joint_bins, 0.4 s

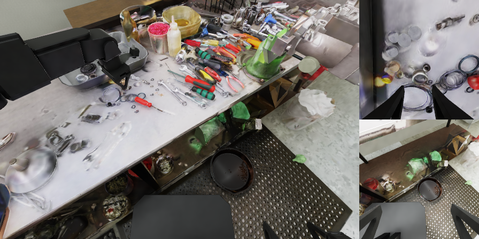R joints 73 3 -5 -136 -5 1 13, 180 -224 75, 77 -1 -64, -1 -100 0, 99. L joints 63 -33 -81 61 69 -15 -74, 643 245 37, 0 0 -100, -69 -72 0, 39. Torso joints 17. Base. Camera 216 25 504, 49 -1 -87, 0 -100 1

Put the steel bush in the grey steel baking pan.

128 128 128 128 128 128 128 253 125 130 128 128 129 145 129 100 128 128 128 128
